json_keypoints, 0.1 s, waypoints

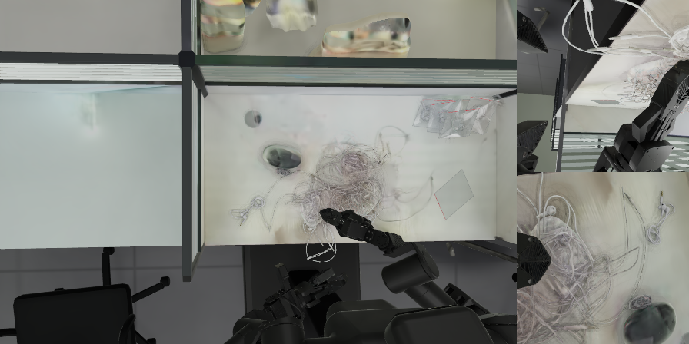R 224 23 26, 22 55 -80, 93 -38 0, 0. L 30 -16 61, 41 -88 -26, 11 -23 97, 80. Camera 378 314 1162, -2 -6 -100, -1 -100 6
{"right": {"points": [196.5, -42.7, 122.7, 214.3, 27.0, 26.2, 232.8, 19.5, 26.2]}, "left": {"points": [-19.1, 89.7, 91.6, 35.3, -27.1, 109.4, 24.2, -4.0, 12.5]}}

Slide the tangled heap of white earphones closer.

{"right": {"points": [204.7, -39.4, 121.1, 222.1, 30.0, 24.3, 240.6, 22.5, 24.2]}, "left": {"points": [-19.4, 89.4, 91.8, 35.1, -27.4, 110.5, 24.5, -4.0, 12.4]}}
